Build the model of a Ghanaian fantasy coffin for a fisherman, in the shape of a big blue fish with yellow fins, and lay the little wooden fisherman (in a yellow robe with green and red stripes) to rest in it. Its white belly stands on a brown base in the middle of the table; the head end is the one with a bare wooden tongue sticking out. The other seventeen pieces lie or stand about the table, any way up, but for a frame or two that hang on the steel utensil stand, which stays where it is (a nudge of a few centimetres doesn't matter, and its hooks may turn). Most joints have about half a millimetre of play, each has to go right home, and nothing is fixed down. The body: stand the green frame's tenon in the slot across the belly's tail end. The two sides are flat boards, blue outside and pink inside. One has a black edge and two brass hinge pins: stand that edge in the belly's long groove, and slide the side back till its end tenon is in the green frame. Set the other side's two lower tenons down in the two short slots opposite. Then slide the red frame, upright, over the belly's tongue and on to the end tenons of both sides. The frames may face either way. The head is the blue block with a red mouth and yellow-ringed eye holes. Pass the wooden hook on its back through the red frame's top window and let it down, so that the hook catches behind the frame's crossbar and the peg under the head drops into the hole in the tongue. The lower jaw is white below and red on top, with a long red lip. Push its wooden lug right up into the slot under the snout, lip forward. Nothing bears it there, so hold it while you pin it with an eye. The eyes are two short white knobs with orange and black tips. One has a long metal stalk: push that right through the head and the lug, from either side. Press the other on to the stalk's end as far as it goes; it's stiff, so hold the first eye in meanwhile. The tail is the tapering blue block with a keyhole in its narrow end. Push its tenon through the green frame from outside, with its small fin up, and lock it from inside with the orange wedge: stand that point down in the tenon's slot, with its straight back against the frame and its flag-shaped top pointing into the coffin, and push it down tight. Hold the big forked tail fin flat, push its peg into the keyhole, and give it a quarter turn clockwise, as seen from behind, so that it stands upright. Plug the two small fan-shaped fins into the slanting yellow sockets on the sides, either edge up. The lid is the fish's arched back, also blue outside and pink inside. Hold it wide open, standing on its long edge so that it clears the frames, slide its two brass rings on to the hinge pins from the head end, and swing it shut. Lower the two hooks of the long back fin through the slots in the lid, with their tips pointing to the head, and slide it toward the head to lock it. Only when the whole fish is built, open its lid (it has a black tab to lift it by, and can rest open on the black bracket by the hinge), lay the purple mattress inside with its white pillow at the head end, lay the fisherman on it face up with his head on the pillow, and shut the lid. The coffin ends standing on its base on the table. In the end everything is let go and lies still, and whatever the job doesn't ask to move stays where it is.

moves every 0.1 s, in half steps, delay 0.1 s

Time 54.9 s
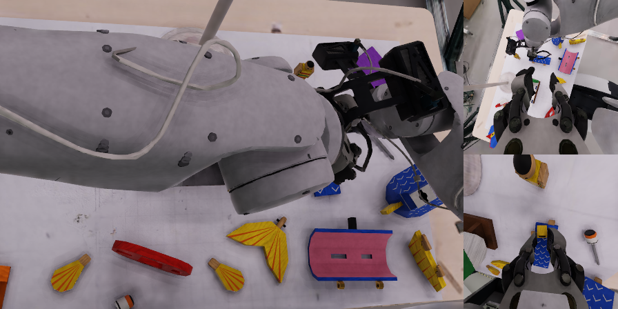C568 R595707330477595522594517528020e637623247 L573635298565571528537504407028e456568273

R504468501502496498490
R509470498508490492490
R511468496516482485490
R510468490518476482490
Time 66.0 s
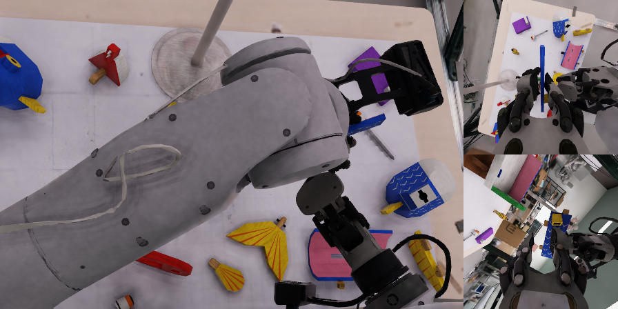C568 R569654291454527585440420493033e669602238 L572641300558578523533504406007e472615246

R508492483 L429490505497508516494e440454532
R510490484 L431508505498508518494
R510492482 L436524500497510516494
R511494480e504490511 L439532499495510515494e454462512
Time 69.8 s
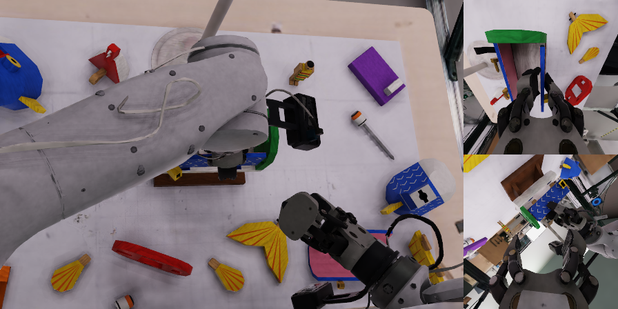C568 R570672289437539568430434473089e664593260 L549682302526596503510500400007e469605259

hold
L504502501500500502494
L506504499497502503494
L506508499
L504508501
L502512500
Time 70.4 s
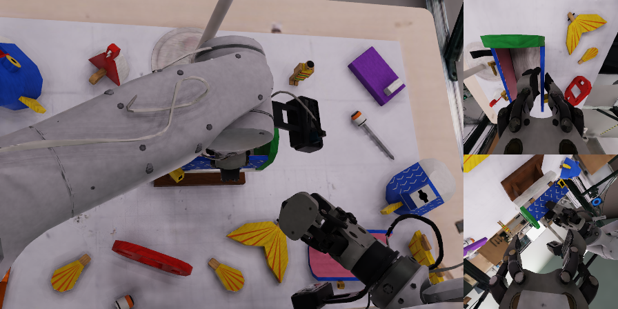C568 R570672289437539568430434473089e664593260 L550683302525597501509499400007e471605259

L500514500
L500510498
L502510498
L502514498
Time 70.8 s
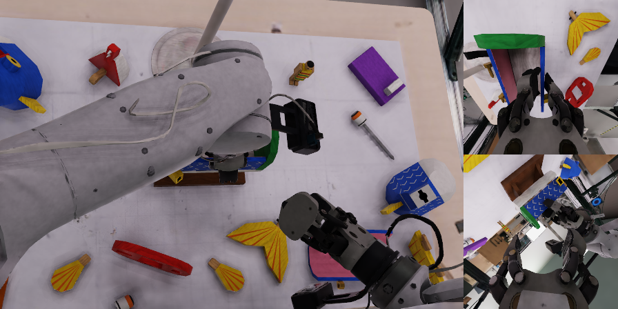C568 R570672289437539568430434473089e664593260 L550685302525597502509499400007e471606259

L500512498
L500506498
L500506498
L500506498
L500506498
L500506498
L500506498
L500506498
L500506498
L500506498
L500506498
L500506498
L500506498
L500506498
L500506498500500502516
L500506498500500502516
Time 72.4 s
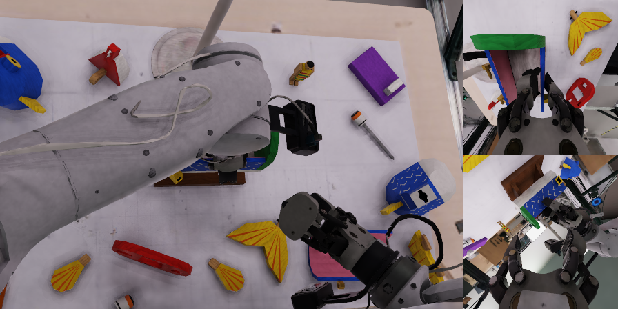C568 R570672289437539568430434473089e664593260 L550687302525597502509500400008e472606259

L500504498500500502512
hold
hold
hold
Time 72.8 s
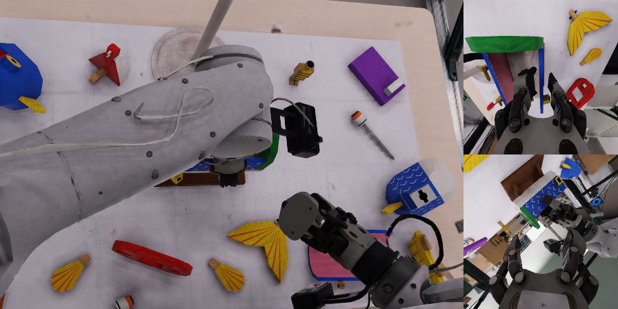C568 R570672289437539568430434473089e664593260 L551687301524597501508499400021e472606259

hold
L496486501
L494474501
L493466503
L493464505
L493466505
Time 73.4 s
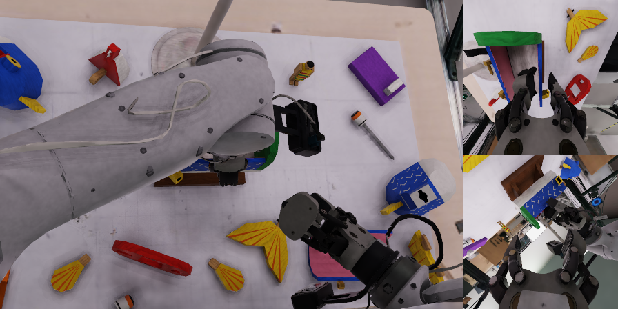C568 R570672289437539568430434473089e664593260 L550684301523597501508499400021e471605259

L493466505
L484462500501500494517
L476460499500502490517
L457460489500504484511
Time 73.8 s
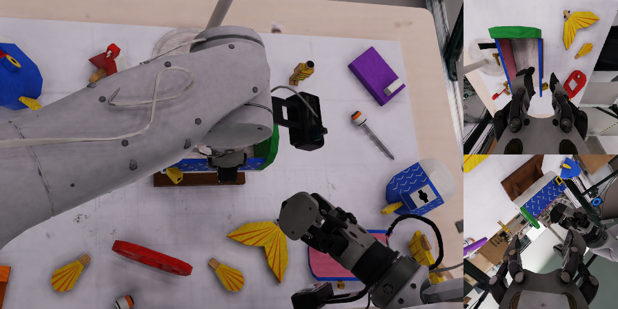C568 R570672289437539568430434473089e664593260 L547676301526597501508499400032e465603258

L449460481501504478500e416470465
L451470481500504482500e427472468
L449484472500508484500
L447490462499508477500
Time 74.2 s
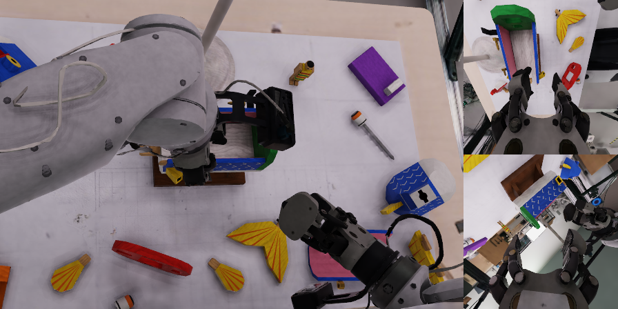C568 R570672289437539568430434473089e664593260 L538669297539592500504498400039e451598252

L443496461498506479500
L448508458500508482500
L453520453500512480500
L453526451498512481500
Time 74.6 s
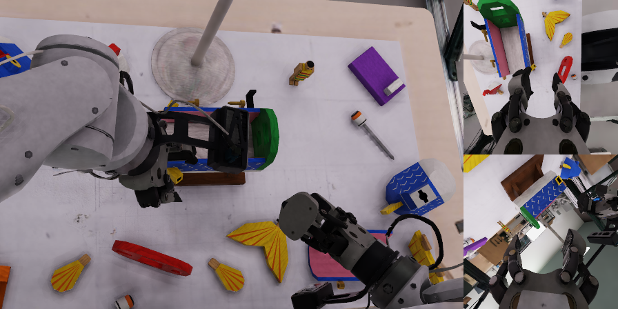C568 R570672289437539568430434473089e664593260 L528669289553585496496498400039e439594241

L457536454499512485500
L462546457499514485500e483484482
L467550456499514487500e487486493
L470558461500514492500
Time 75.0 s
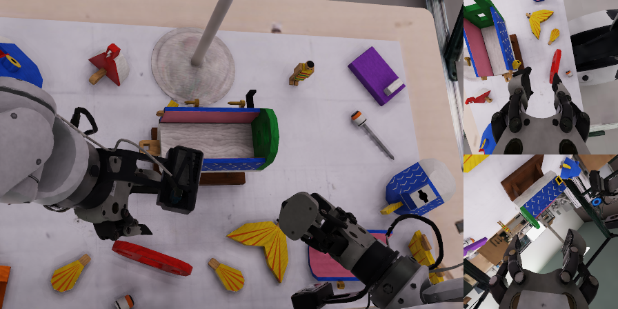C568 R570672289437539568430434473089e664593260 L522675280562578491487500401039e435592234

L481558467500512492500
L488552473497510493500
L493528484497506495500e506498518
L498522491498504498500e507496524
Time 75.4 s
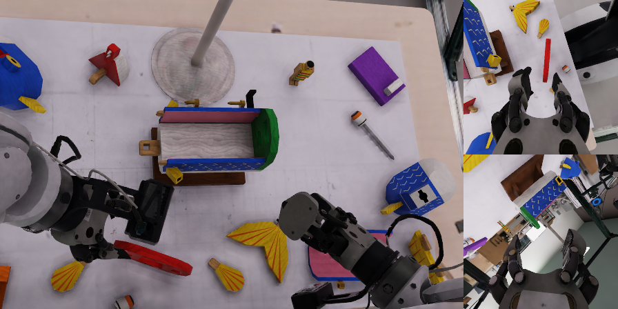C568 R570672289437539568430434473089e664593260 L517687273566574485477500403039e436593235

L497526495498506498500
L497528493498508498500
L498518498
L500514500
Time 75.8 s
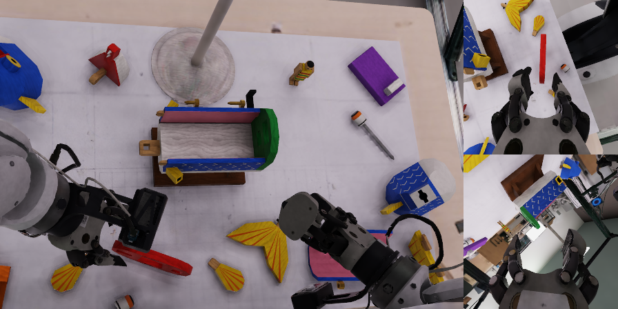C568 R570672289437539568430434473089e664593260 L517692272567572481473500404039e438594238

L502514500500502498500
L502514498498504498500e509498523
L502514498e511496525
L500514500498504500500
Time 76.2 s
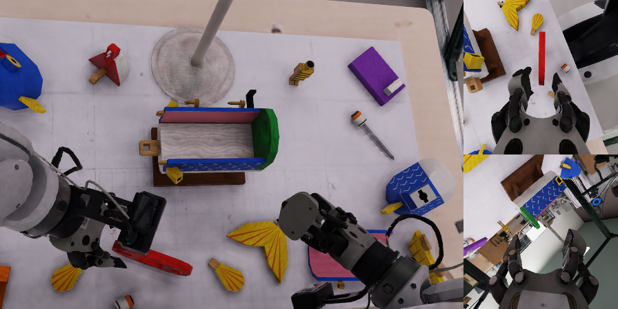C568 R570672289437539568430434473089e664593260 L517695271567571480471500404039e439595240

L500512498
L500506500
hold
hold
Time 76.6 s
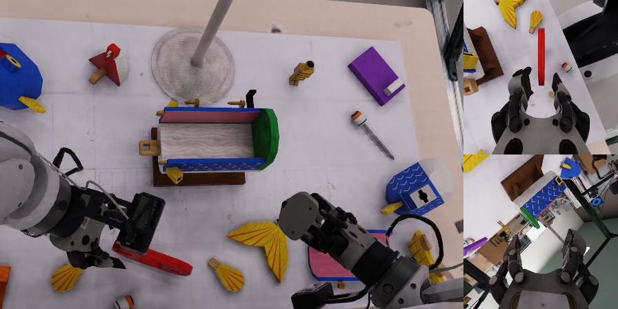C568 R570672289437539568430434473089e664593260 L517697271567571478470499405039e441595242

hold
L506510499
L511522498
L513528495
L514528493
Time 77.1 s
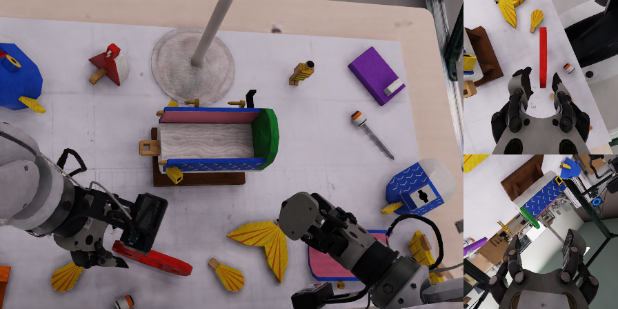C568 R570672289437539568430434473089e664593260 L519699271567571479470500405039e443597243

L509516496
L507514495500502498500
L507518495
L508518493
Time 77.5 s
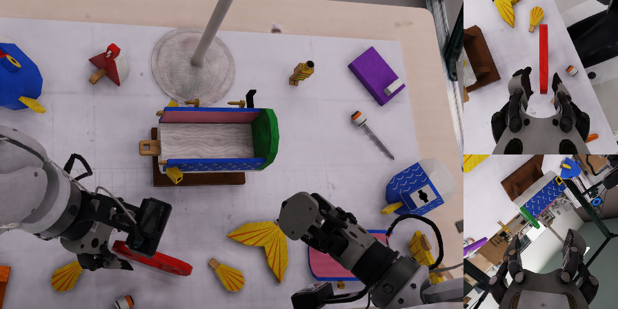C568 R570672289437539568430434473089e664593260 L521703271567571478469500405039e445599244

L505510495e506498510
L505510497e506498511
L504512499
L506512499
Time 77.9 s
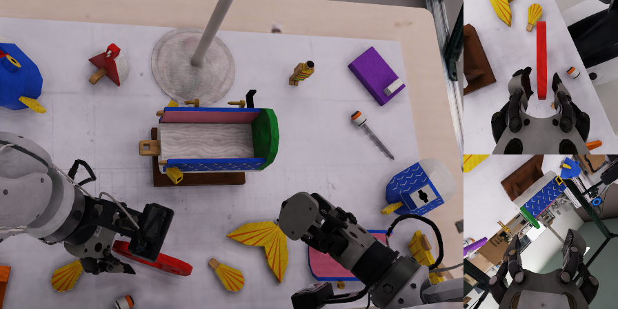C568 R570672289437539568430434473089e664593260 L522706270567571478469500405039e447600246

L506512499
L505510497
L503504497500500500461
L500500498500500500461
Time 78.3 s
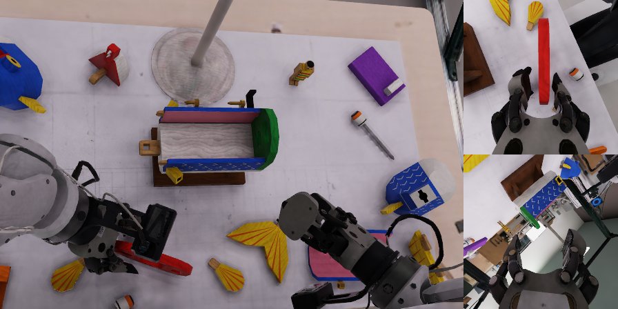C568 R570672289437539568430434473089e664593260 L523708270567571478469500405032e449601246

L500500498500500500475
L498502498500500500489
L498500498500500500489
L498500498500500500489
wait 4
L500488498
L500474500
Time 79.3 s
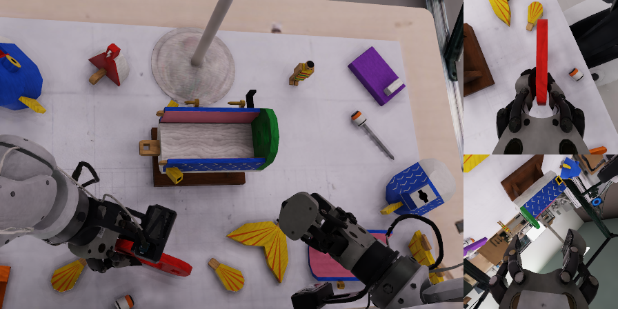C568 R570672289437539568430434473089e664593260 L523707270567571478469500405013e448601246

L500466502
L500464508503500503490
L499468514510506508490
L500470518516512512490
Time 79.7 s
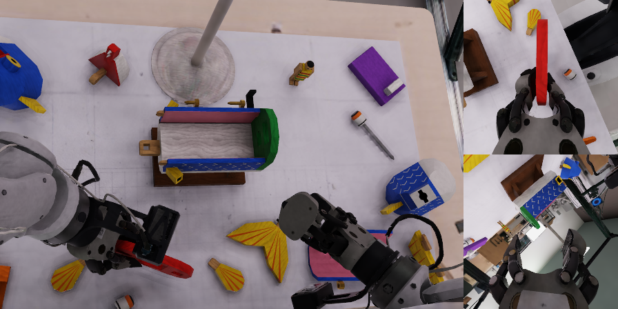C568 R570672289437539568430434473089e664593260 L522702269565573478468501405013e444598245

L496470526523516515490
L492470529527518518490
L491470531527518518490
L491470533527518518490e490468518
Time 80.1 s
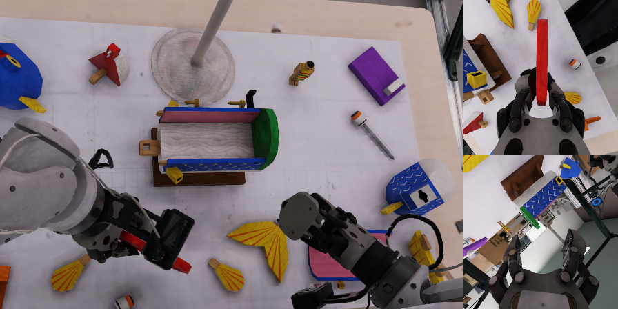C568 R570672289437539568430434473089e664593260 L521697274553583484457511411013e441593246

L489474532526518520490e493470523
L484476533526520520490
L484480533524520520490
L484482535526518520490
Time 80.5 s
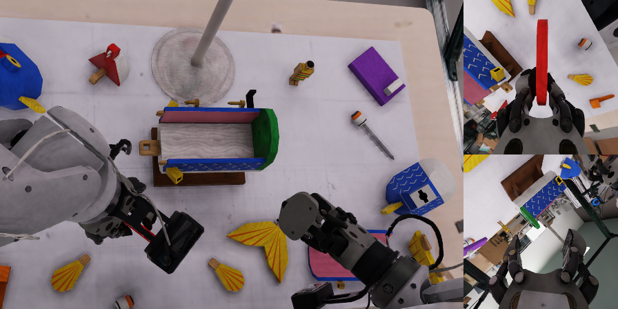C568 R570672289437539568430434473089e664593260 L518693280539592495443520421013e440588249

L486484538526518520490
L488484536524520520490
L487486538526520520490e510480529
L490488537526518520490e512478531
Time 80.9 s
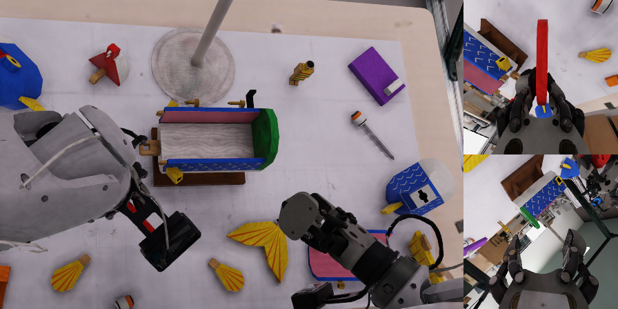C568 R570672289437539568430434473089e664593260 L514690288525597509429524433013e441586252

L487490538526520520490
L489490539526520520490
L490490537526518522490
L494492536524520520490
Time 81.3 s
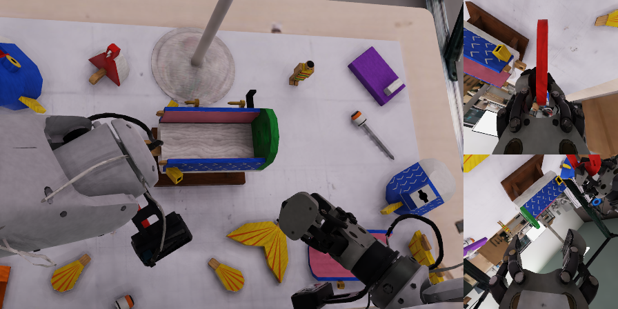C568 R570672289437539568430434473089e664593260 L511688296512596525418524448013e443583256

L497492534524520520490e524486532
L494494536526518522490e527486535
L498492536526520522490
L500494535526520520490
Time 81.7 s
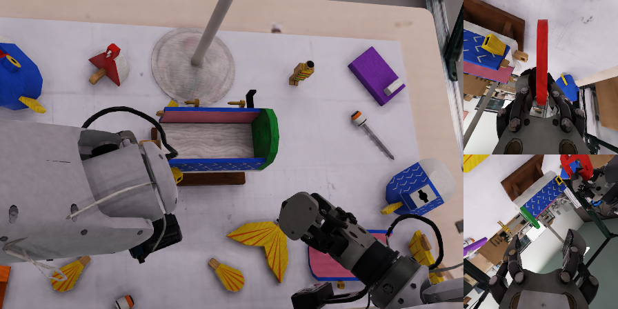C568 R570672289437539568430434473089e664593260 L510687303504592540410520462013e447582261

L503494533526518520490
L506494530524518522490e540498531
L511496525524518522490e546496535
L512492527524518520490
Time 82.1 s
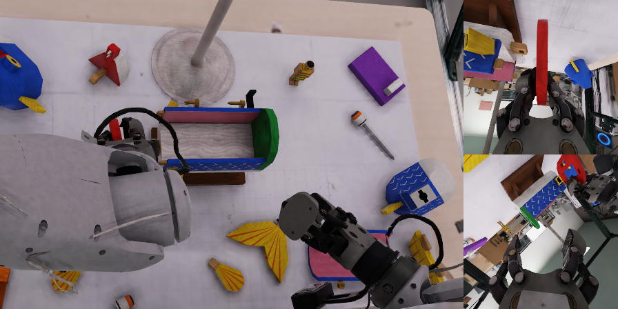C568 R570672289437539568430434473089e664593260 L510685310496581558403510480013e453583266

L509496516514512511490
L508498510510508508490
L508498512512508511490e536494522
L508498508508506508490e537486527
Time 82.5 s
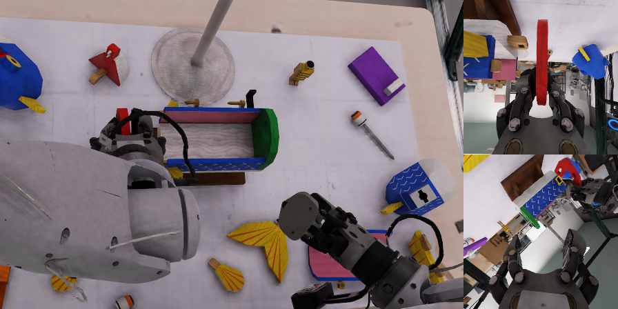C568 R570672289437539568430434473089e664593260 L512684314495574567401504488013e458584268

L510496508505504505490
L513496507
L516498503
L516498503e529486519
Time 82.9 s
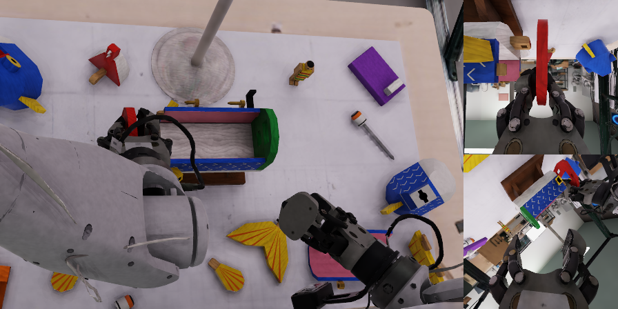C568 R570672289437539568430434473089e664593260 L514684314494572570400500491013e464583272

L509498504e525484518
L502496509
L499498506
L501498504
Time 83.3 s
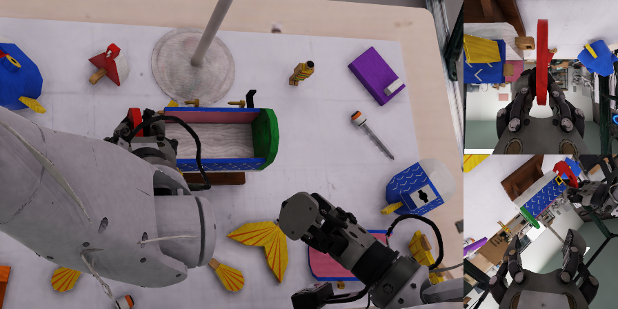C568 R570672289437539568430434473089e664593260 L516684314494572570400500491013e467581274

L502498502
L501498504
L501498504
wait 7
L502500500498502498490
L502500498499502496490
hold
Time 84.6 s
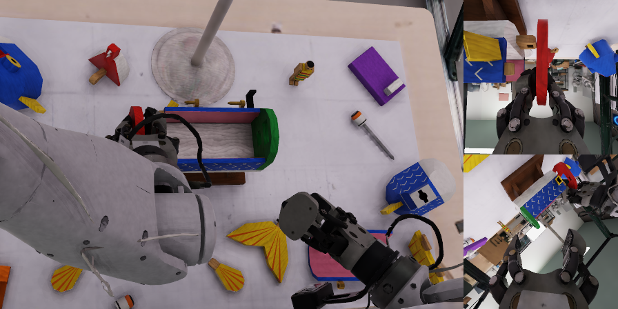C568 R570672289437539568430434473089e664593260 L516684315495572570400501492013e467581275

Le505492505
L506500499e516490510
L516498501
L522498503
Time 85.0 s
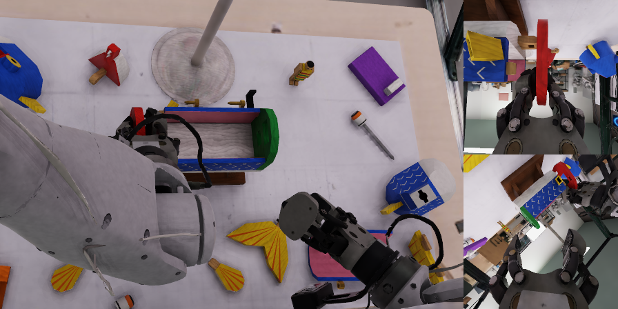C568 R570672289437539568430434473089e664593260 L517684315496572569400502492013e469580276

L520500502
L518500500e526494510
L515500499e528490512
L510500500
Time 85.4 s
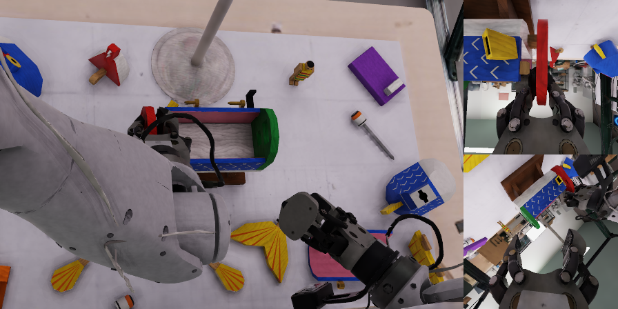C568 R570672289437539568430434473089e664593260 L521684315496572569400502491013e472580277

L506502501
L504500501
L504500501
L504498499e517488508
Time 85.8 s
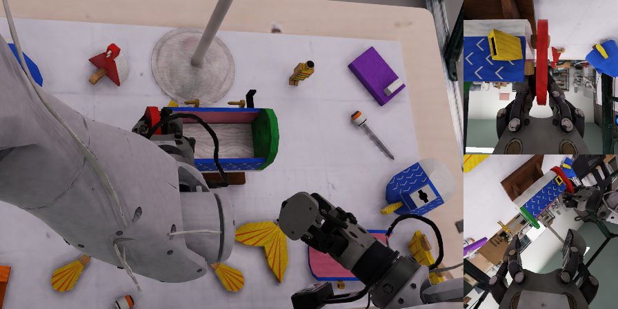C568 R570672289437539568430434473089e664593260 L522684315496572569400502492013e475579278

L505498497e518486510
L504500499
hold
L506500501
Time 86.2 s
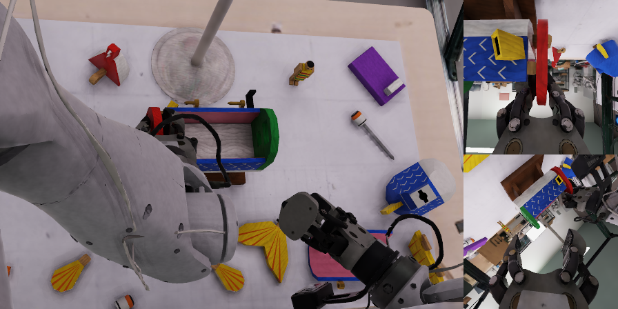C568 R570672289437539568430434473089e664593260 L523684315496572569400502492013e477577279

L508500502
L506500499
Le509494504
Le509494504
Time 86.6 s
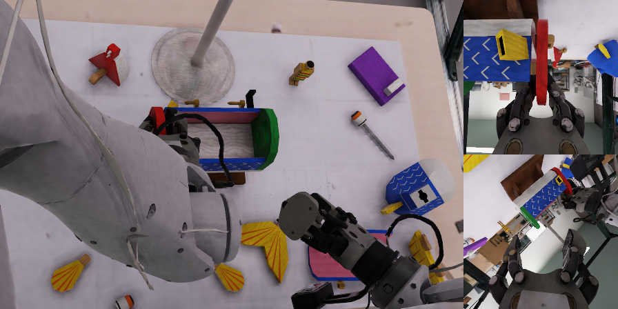C568 R570672289437539568430434473089e664593260 L524684315496572569400502492013e478577279

hold
hold
hold
L504500501500500500509
L510500500
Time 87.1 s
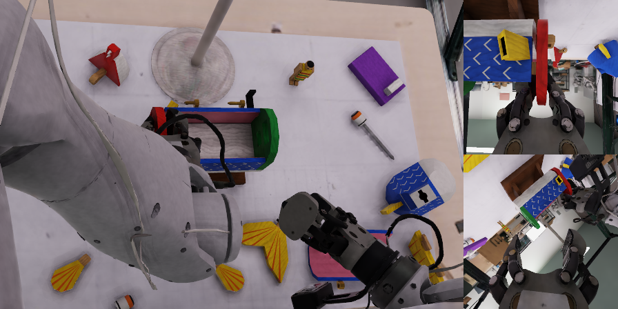C568 R570672289437539568430434473089e664593260 L524684315496572569400502492013e479577279

L514500501
L516500501
L510500500
L506500499e510496502
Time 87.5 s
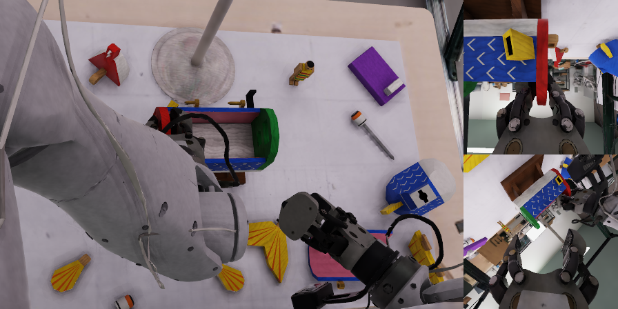C568 R570672289437539568430434473089e664593260 L525684316495572570400501492013e480577280

L506500499e510496502
L506500499
L507500497
L507500497
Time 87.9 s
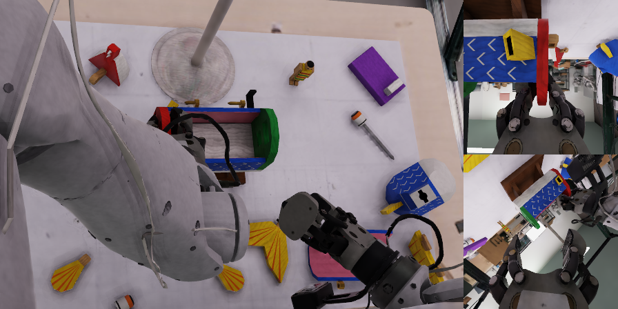C568 R570672289437539568430434473089e664593260 L525684316495572570400501491013e481577280

L506500499
L506500499
L506500499
L505500497
L505500497
L506500499
L506500499
L505500497500500498516
L505500497500500498516
L502500498500502500510
hold
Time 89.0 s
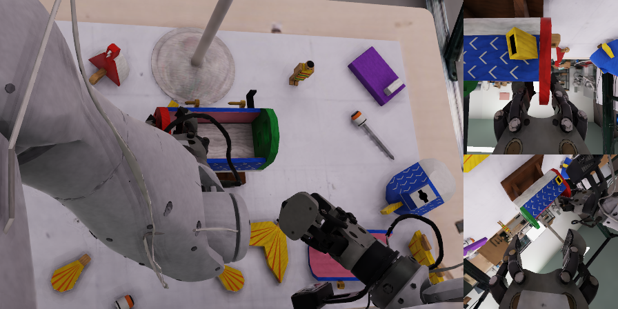C568 R570672289437539568430434473089e664593260 L526684316496571570400502492027e482577280

hold
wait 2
L500490490
L500480480
L501476476
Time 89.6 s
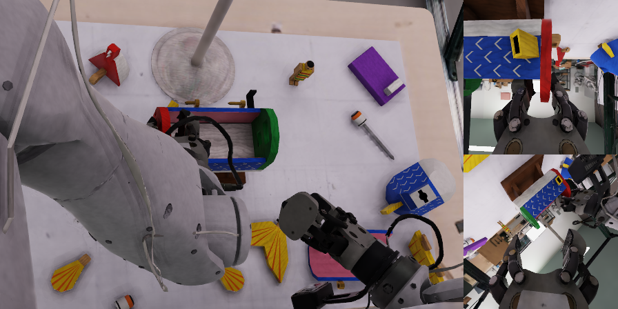C568 R570672289437539568430434473089e664593260 L526683314496572570400502493028e481576280

L501474478
L501474478
L501474478e505478507
L502468480500498500506e508472508
